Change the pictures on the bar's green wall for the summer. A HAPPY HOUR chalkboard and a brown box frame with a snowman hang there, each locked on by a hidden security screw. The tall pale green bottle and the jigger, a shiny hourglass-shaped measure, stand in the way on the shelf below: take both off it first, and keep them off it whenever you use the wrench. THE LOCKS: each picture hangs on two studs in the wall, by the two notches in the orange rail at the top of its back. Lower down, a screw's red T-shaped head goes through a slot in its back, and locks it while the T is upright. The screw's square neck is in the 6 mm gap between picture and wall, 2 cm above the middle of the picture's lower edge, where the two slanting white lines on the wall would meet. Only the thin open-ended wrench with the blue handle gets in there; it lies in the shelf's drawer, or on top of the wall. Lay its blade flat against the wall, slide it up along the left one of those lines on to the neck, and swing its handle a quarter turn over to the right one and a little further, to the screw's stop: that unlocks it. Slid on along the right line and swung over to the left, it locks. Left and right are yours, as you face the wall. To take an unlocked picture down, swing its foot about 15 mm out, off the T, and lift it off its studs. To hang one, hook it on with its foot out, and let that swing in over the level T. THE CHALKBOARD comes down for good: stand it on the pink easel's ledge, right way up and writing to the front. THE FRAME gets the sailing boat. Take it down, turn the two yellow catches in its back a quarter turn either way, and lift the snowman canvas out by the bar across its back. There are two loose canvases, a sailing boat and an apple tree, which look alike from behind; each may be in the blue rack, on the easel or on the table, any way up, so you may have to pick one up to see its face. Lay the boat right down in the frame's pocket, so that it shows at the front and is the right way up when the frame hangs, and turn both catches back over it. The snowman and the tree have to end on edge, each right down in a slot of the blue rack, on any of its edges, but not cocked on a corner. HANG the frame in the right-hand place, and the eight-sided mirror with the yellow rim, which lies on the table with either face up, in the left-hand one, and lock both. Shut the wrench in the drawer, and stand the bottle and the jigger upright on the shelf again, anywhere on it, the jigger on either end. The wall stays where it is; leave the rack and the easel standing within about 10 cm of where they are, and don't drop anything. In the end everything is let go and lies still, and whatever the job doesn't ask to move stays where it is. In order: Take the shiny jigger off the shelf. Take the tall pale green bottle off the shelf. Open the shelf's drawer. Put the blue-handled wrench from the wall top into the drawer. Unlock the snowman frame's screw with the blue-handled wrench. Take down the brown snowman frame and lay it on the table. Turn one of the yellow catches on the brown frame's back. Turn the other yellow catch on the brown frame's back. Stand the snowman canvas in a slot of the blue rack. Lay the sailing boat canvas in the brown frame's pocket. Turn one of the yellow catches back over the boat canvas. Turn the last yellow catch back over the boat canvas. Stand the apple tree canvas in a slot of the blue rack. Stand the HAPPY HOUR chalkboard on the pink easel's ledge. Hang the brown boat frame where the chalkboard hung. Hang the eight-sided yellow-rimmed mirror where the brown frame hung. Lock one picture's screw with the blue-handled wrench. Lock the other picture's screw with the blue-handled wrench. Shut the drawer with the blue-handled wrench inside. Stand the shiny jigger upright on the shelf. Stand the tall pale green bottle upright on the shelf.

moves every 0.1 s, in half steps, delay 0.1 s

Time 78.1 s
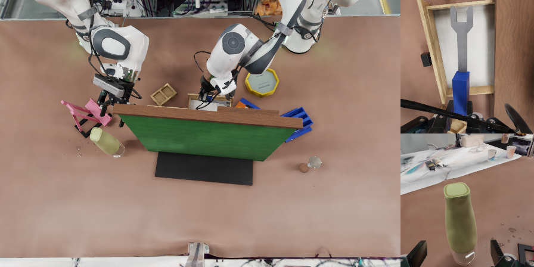C570 R406714337460557429413501549085e372595446 L493729373472596504484499401019e590604435

L472582500502490502490
L476554502
L474532504
L474516508
L474506508
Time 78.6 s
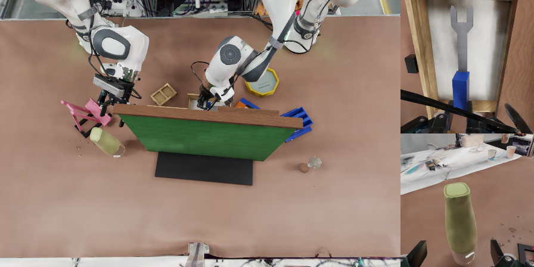C570 R406714337460557429413501549085e372595446 L492741372471596501491499400019e585609430

L474504508
L474504508
L474504508
L480506504
L486506502
L494506500
